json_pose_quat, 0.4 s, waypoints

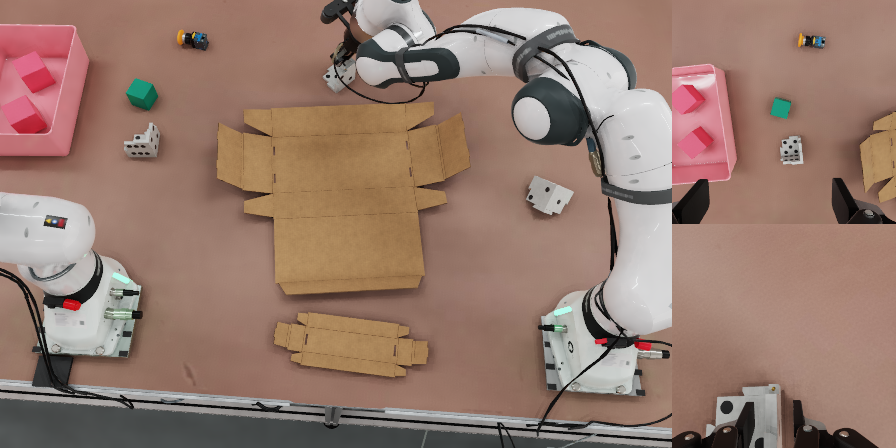R 636 32 49, 27 30 -92, 74 -68 0, 33. L 506 512 505, 0 2 -100, -3 -100 -2, 89. Camera -302 3 1166, 39 1 -92, 7 -100 2
{"right": {"position": [0.636, 0.032, 0.049], "rotation": [0.083, -0.896, -0.394, -0.187], "gripper": 0.033}, "left": {"position": [0.506, 0.512, 0.505], "rotation": [0.011, -1.000, 0.014, 0.001], "gripper": 0.089}}

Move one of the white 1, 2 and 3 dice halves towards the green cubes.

{"right": {"position": [0.636, 0.033, 0.050], "rotation": [0.085, -0.893, -0.400, -0.189], "gripper": 0.000}}
